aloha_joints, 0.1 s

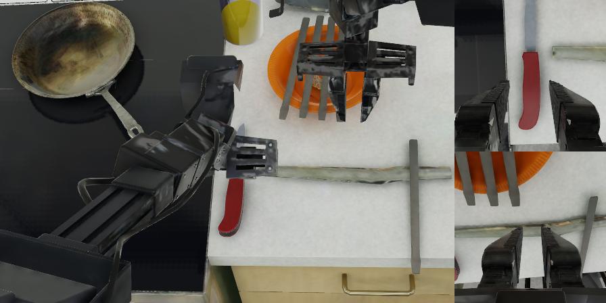R joints -1 44 -5 3 54 30, 457 -291 82, -9 3 -100, -56 -83 2, 20. L joints -44 55 -19 17 30 -25, 461 -104 73, 38 -21 -90, -49 -87 0, 41. Camera -12 0 854, 54 -12 -84, -40 -91 -13
[-0.774, 0.957, -0.337, 0.291, 0.520, -0.438, 0.63, -0.010, 0.767, -0.079, 0.047, 0.936, 0.527, 0.30]

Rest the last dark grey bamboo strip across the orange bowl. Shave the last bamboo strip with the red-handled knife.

[-0.773, 0.963, -0.341, 0.291, 0.514, -0.439, 0.62, 0.008, 0.580, 0.288, 0.057, 0.744, 0.508, 0.29]
